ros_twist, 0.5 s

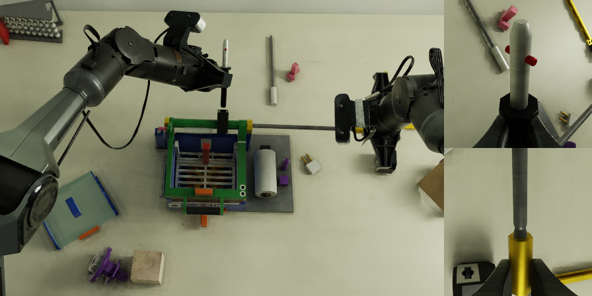R 389 -296 106, 26 -3 -97, 97 -1 26, 15. L 455 -19 161, 26 -70 -67, -50 -69 53, 14. Camera 3 2 849, 42 -3 -91, 0 -100 4

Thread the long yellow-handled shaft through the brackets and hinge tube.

right_twist: {linear: {x: 0.000, y: 0.021, z: 0.000}, angular: {x: 0.00, y: 0.01, z: -0.01}}
right_gripper: {position: 0.009}
left_twist: {linear: {x: 0.000, y: 0.000, z: 0.000}, angular: {x: 0.00, y: 0.00, z: 0.00}}
left_gripper: {position: 0.000}
